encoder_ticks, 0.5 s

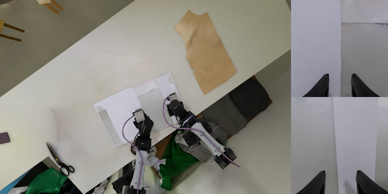R joints 9 91 56 -40 -2 23, 318 -255 78, 25 8 -97, -22 -97 -14, 36. L joints -48 125 94 -30 -9 -35, 377 -67 74, 45 -26 -86, -23 -96 17, 26. Camera 651 -161 1159, -18 1 -98, -55 -83 9
2147,3083,2687,1590,2021,2307,36,1500,3471,3121,1712,1940,1651,26

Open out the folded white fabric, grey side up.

2147,3080,2677,1618,2006,2297,36,1497,3485,3135,1719,1929,1645,26
